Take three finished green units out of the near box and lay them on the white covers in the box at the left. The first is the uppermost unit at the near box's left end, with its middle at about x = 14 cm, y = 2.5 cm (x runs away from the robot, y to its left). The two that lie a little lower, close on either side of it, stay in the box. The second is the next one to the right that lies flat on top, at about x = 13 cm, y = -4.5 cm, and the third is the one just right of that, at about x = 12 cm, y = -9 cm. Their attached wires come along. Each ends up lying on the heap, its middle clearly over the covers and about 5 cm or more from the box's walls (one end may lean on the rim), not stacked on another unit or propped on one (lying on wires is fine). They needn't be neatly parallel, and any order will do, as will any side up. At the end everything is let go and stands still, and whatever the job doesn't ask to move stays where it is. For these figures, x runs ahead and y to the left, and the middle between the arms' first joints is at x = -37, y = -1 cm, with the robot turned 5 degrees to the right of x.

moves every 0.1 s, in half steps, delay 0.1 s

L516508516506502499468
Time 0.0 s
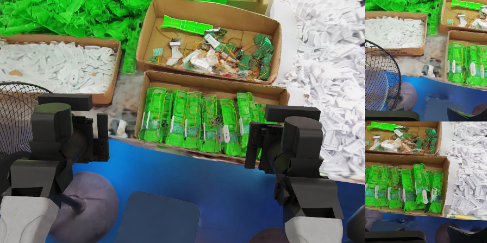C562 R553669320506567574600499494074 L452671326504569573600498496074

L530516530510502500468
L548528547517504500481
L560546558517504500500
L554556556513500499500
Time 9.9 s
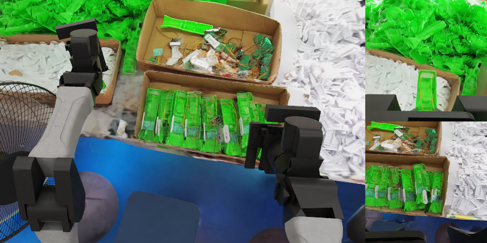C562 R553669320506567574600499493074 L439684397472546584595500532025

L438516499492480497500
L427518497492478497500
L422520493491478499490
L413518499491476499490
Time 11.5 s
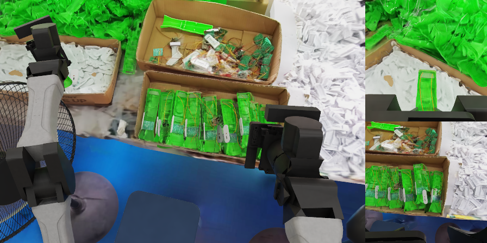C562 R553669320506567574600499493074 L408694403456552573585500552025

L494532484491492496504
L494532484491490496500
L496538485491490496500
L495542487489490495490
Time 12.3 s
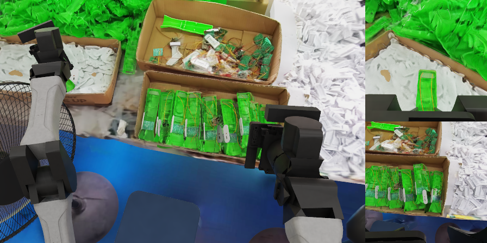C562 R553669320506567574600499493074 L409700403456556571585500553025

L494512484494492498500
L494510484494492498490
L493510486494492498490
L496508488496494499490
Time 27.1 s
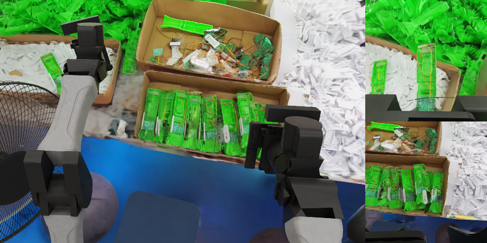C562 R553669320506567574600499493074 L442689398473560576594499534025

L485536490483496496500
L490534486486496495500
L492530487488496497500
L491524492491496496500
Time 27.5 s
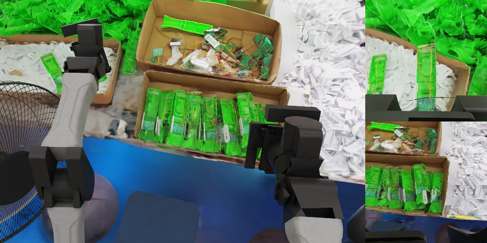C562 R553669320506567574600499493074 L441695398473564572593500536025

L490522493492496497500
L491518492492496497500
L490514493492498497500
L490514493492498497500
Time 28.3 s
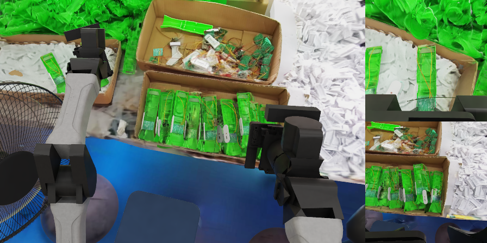C562 R553669320506567574600499493074 L441701398472568568593500537025

L491504492
L491504492
L491502492
L493504493
L494502494
L499500494
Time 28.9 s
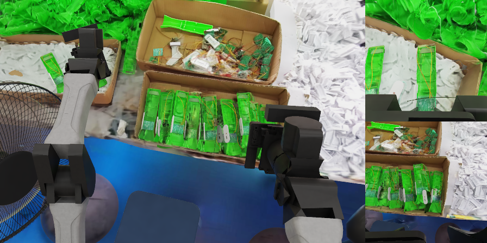C562 R553669320506567574600499493074 L439702398472568568592501538025

L503498495
L506498494
L505496496
L504496498
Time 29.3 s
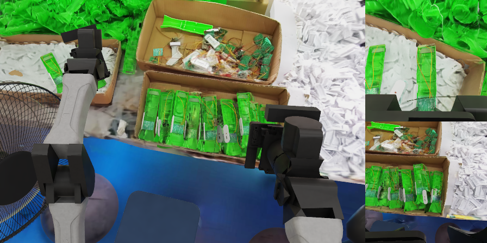C562 R553669320506567574600499493074 L439702397472569567592501538025

L503494499
L503494499
L502492501
L500492500
L500492500
L500492500
L500492500
L499492502
L499492502
L500492500
L502492501
L500492500
L499492502
L499492502500498500518
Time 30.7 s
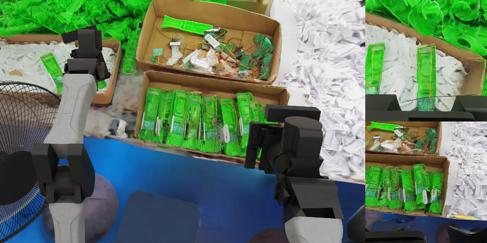C562 R553669320506567574600499493074 L439703397472569566592501538025

L501492503500500500518
L499492502502500501513
L499492504
L499494504
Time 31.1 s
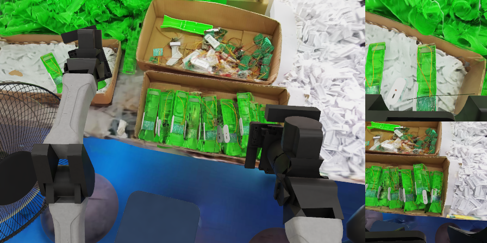C562 R553669320506567574600499493074 L439703397472570566592501538043

L499494504
L499494504
L501472503506500502500
L502448501509500504500
L503424495514500505500
L504404491515500506500
L521410480519508508500
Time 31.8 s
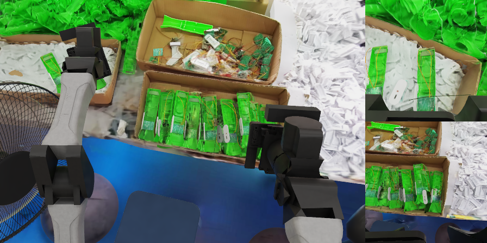C562 R553669320506567574600499493074 L439697396472568568592500538043

L536434471519516508500
L559468460519528511500
L576484467524538511500
L566490484522534510500
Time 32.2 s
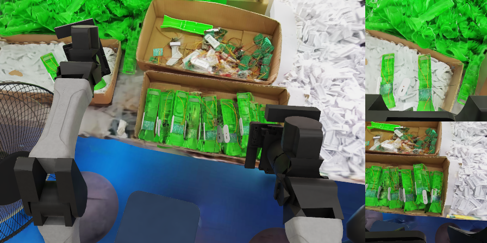C562 R553669320506567574600499493074 L443687389475562575594499533043

L568484488522532507500
L571478485523530506500
L575482464518530505500
L581488456514528505500
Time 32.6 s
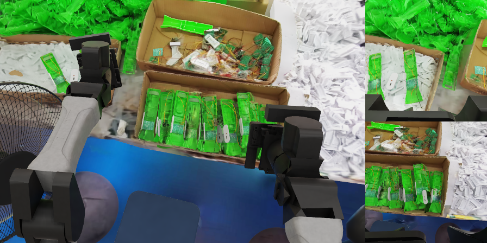C562 R553669320506567574600499493074 L452686383484556581598499519043

L583494455509524504500
L580502453507522504500
L557508466502516504500
L551514460501514503500
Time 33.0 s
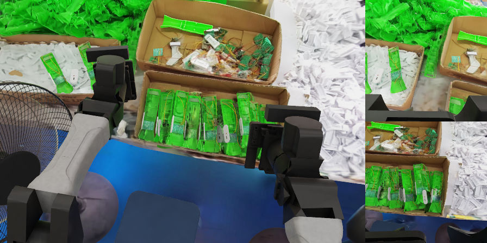C562 R553669320506567574600499493074 L463684375493553585600499509043

L552516455501512503500
L562520440499514504500
L554514457499512504500
L554512459501510503500
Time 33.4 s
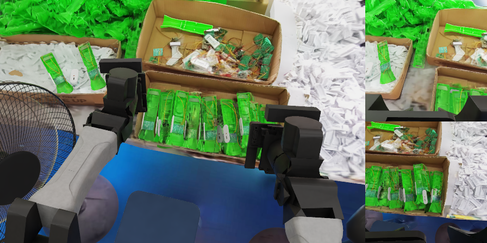C562 R553669320506567574600499493074 L471686368499554584600499502043

L549514456501508503500
L554522442498508503500
L543520454499506502500
L546522456499506502500
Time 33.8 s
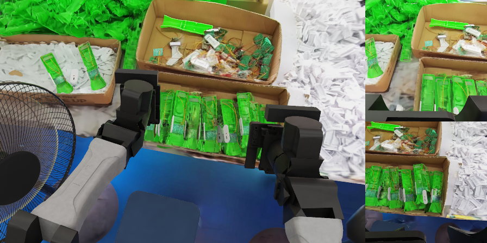C562 R553669320506567574600499493074 L482686359506554584600500493043

L545526455499506502500
L547530452499508502500
L550540454
L541542468
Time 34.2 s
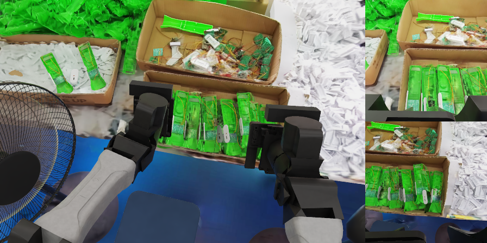C562 R553669320506567574600499493074 L490689352511555583599500486043

L529544479
L522538486502494501500
L512530493502492501500
L508532496502494501500
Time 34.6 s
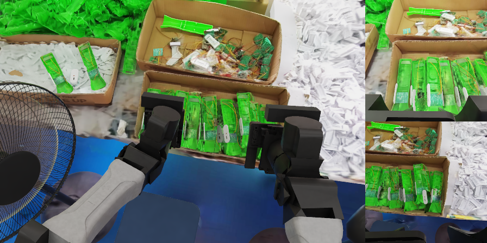C562 R553669320506567574600499493074 L496692347513555582599500484043

L505540496501494503500
L506546494498494503500
L509548494
L511548495
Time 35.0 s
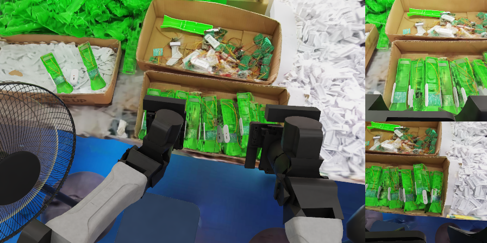C562 R553669320506567574600499493074 L497693347513553584599499486043

L508556496497496505500
L504560493494496506500
L502560494494498506500
L501556496494496506500
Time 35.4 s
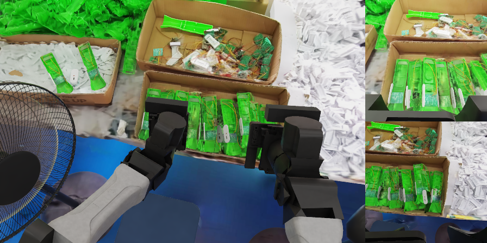C562 R553669320506567574600499493074 L499693347513552584599498486043

L501552496494498506500
L501550496493498507500
L501552496493498507500
L499548494493498507500
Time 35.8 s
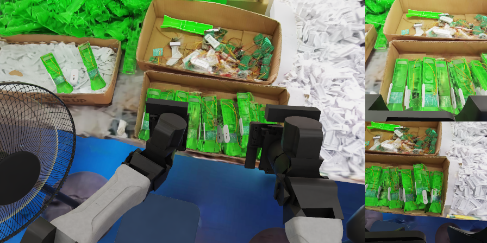C562 R553669320506567574600499493074 L499695347513552585599498486043

L496530495495498504500
L498508499
L499492504
L502490504
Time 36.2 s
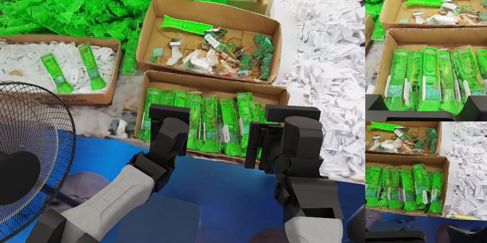C562 R553669320506567574600499493074 L498701346510555583599501487043

L501492503
L502494501
L502494501
L502494501
L500494500
L502494501
L502494501
L500496500
L500494500
L502494501
L500496500
L500496500
L500496500
L500496500
L500496500
L509500511
L520502521
L526508530500498500500
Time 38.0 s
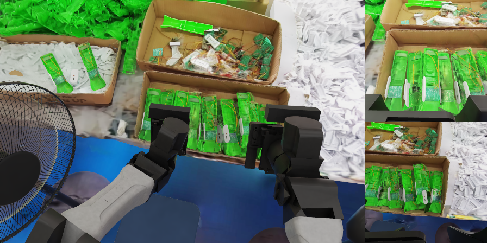C562 R553669320506567574600499493074 L499700346510555583599500487043

L531520533
L521540522
L511552512495498504500
L504542508
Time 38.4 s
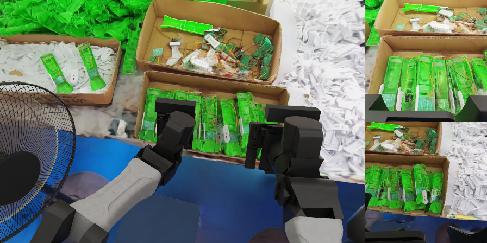C562 R553669320506567574600499493074 L503700350511554584599499487043

L503536509
L503536507
L503542507
L501544503
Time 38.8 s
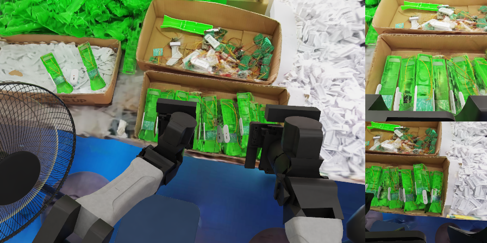C562 R553669320506567574600499493074 L503702351511553584599499488043

L499548502495498504500
L498550499495498504500
L497554498495498504500
L496550495494498506500
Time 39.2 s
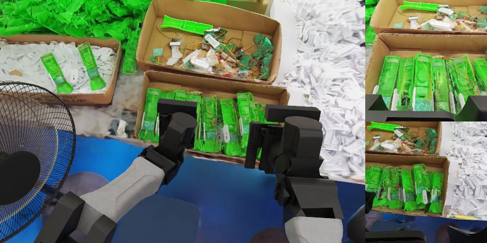C562 R553669320506567574600499493074 L504703352511552585599498488043

L494548494494498506500
L494544494494498506500
L496542492494498506500
L494544491493498507500
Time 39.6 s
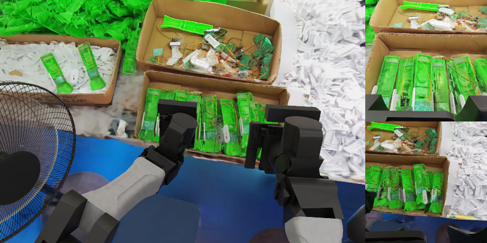C562 R553669320506567574600499493074 L504704353511552585599498488043

L494546491491500506500
L494542491491500506500
L496526492495500504500
L498508496
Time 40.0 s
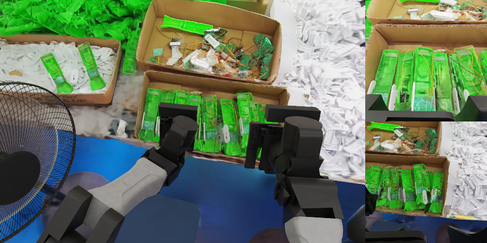C562 R553669320506567574600499493074 L504709352510554584599500489043

L497508498
L497506498
L498506496497500501475
L498506496497500501475
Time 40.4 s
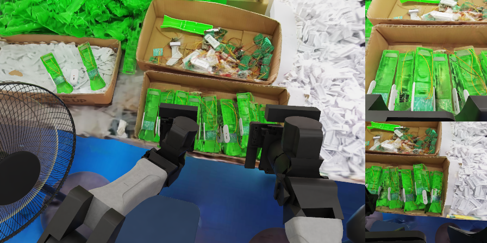C562 R553669320506567574600499493074 L504709352509553584599500489037

L498506496497500501487
L499504497497502501494
L499504497497502501494
L499504497497502501494
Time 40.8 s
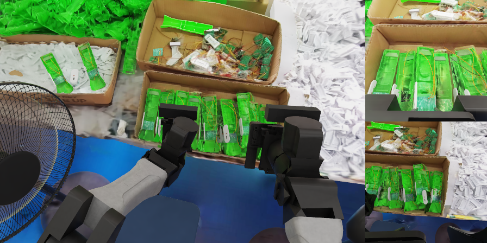C562 R553669320506567574600499493074 L503709352509553584599501489025

L498480499
L498456499
L496428499
L494402501
L477386513501498498490
L459374525505494496490
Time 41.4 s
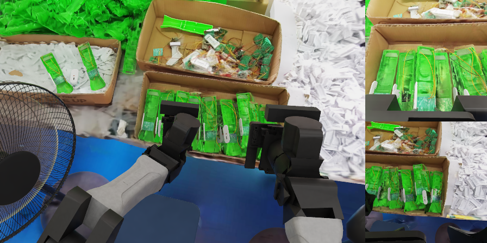C562 R553669320506567574600499493074 L503707351508558581599502489025

L436386541508488496504
L422400551509484494500
L420416550508486496500
L449424536509492497500
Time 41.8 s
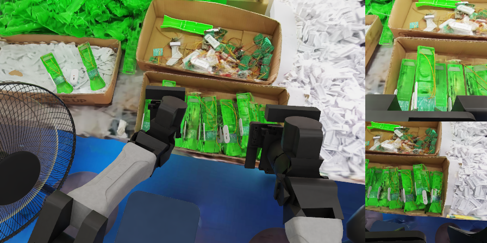C562 R553669320506567574600499493074 L493700357502560580600502497025

L454426539509494497500
L450428546511494498500
L440428553511492498500
L449436547510494500500
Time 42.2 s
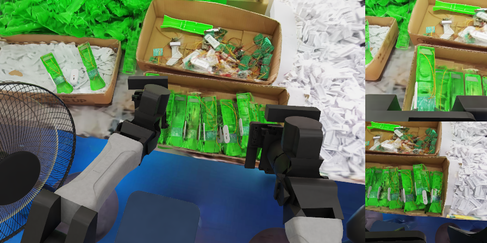C562 R553669320506567574600499493074 L484696361497560580600500503025

L443448548506492502500
L441460547503494502500
L434462552503492502500
L453462538
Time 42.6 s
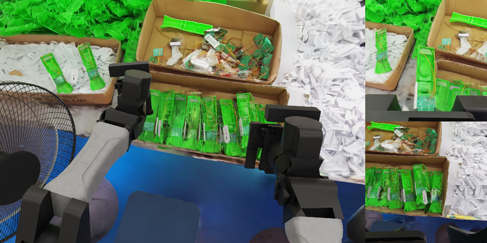C562 R553669320506567574600499493074 L474692368492560580599499511025

L443458541503494502500
L440456546503492502500
L430454557503490502500
L448460542505494503500
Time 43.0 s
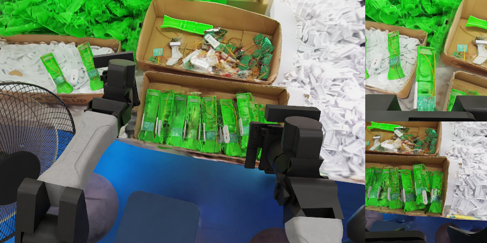C562 R553669320506567574600499493074 L464691374487561578598499518025

L439466536505492503500
L437470537502492504500
L424468548502490504500
L446464541505494503500
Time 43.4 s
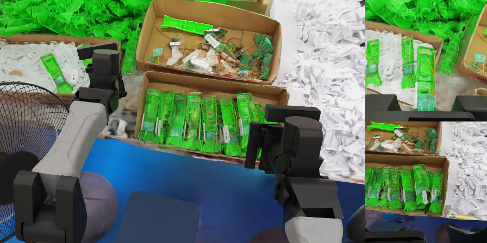C562 R553669320506567574600499493074 L454691379481562576597500525025

L436468534503490502500
L433470535503490502500
L424474545503486502500
L443474534503490502500
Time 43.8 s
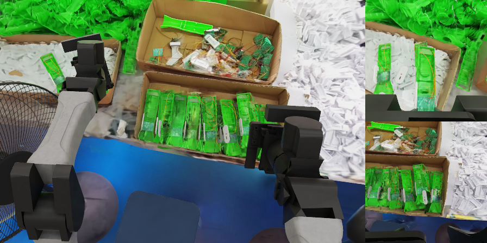C562 R553669320506567574600499493074 L445691383476563574595500531025

L435478531502488501500
L433482532501484503500
L435480536503484502500
L444492530500486500500
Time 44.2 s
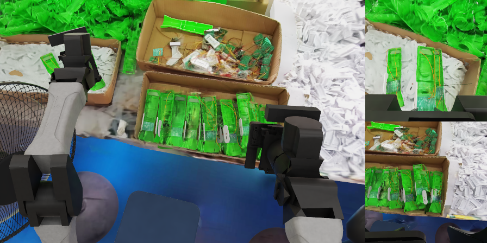C562 R553669320506567574600499493074 L434693390471564571593500538025

L452504518498488499500
L469496513500490500500
L482502509498492499500
L489498509500494500500
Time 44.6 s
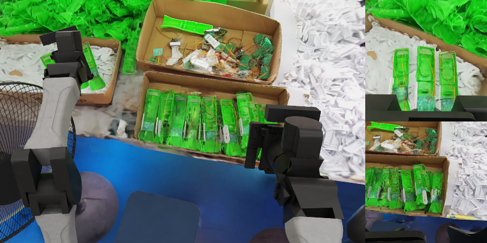C562 R553669320506567574600499493074 L428698392468567567591501542025

L489494512503494499500
L491490510503494499500
L491486513504496501500
L493484514507496500500
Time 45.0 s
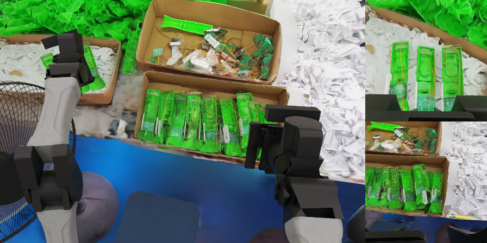C562 R553669320506567574600499493074 L428702392468570564590501544025

L492486512504496501500
L492490512504496501500
L491496513503496499500
L492496512
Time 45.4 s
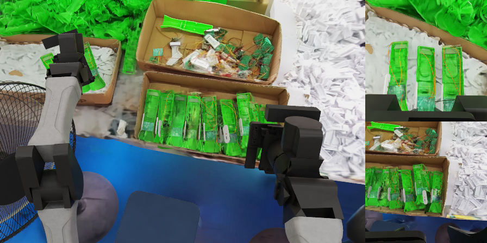C562 R553669320506567574600499493074 L428703392468570564590501544025

L492496509
L492496504
L492494502
L492496502
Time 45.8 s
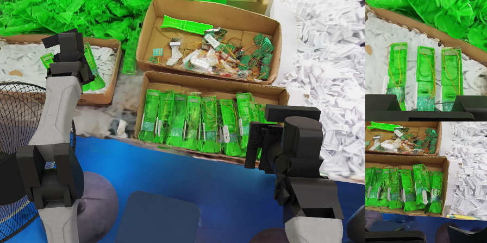C562 R553669320506567574600499493074 L428703393468570564590500544025

L493496503
L493496503
L493496503
L493496500
L494496498
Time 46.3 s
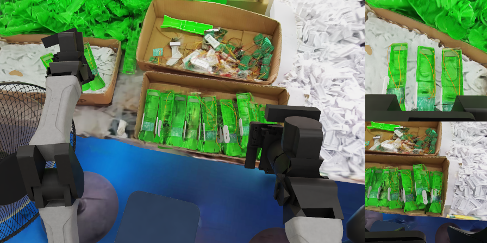C562 R553669320506567574600499493074 L427703394468570564589500545025

L496496499
L496496499
L498496499
L498496499
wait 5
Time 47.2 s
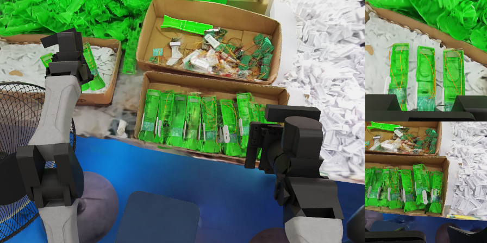C562 R553669320506567574600499493074 L427703394467570563589500545025

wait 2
L502498501502500501518
L500498500502500501518
L500498500500500500513
L502496501
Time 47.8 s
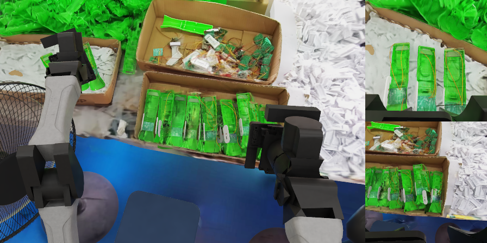C562 R553669320506567574600499493074 L427703393467570563589501546044

L502492504
L502492504
L502492504
L503470502506500502500
L504448498509500504500
L506422494513500506500
L507398493517500507500
L525386474517500507500
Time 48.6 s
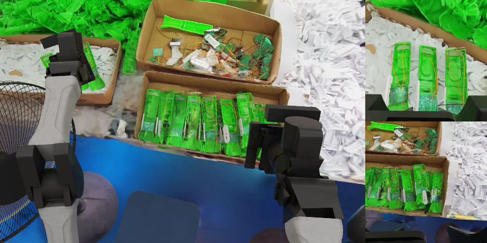C562 R553669320506567574600499493074 L426702393466570563589501547043

L544384457515500506500
L550406459514502505500
L547430474513502502500
L534454485510502500500
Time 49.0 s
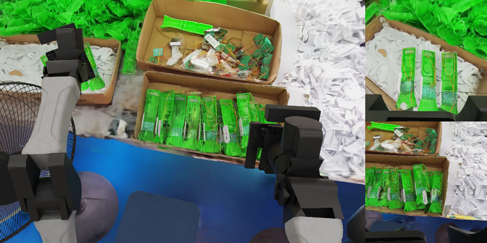C562 R553669320506567574600499493074 L430690387464567565589502546043

L521470490509500501500
L517470490509498501500
L521462490510500500500
L525450495514500500500
